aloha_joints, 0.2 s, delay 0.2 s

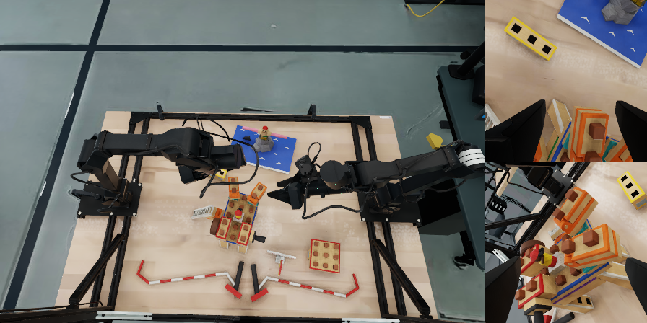R joints 8 66 44 -4 9 54, -21 -78 233, 5 90 -44, 62 -37 -69, 77. L joints 0 100 103 -79 -17 -105, 41 92 238, 29 -22 -93, 22 -93 29, 52. Camera -307 13 1034, 42 1 -91, 2 -100 0
[-0.005, 1.747, 1.793, -1.387, -0.301, -1.825, 0.66, 0.136, 1.158, 0.765, -0.064, 0.164, 0.949, 0.96]

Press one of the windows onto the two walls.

[0.083, 1.708, 1.715, -1.342, -0.227, -1.878, 0.66, 0.136, 1.158, 0.765, -0.064, 0.164, 0.949, 0.97]
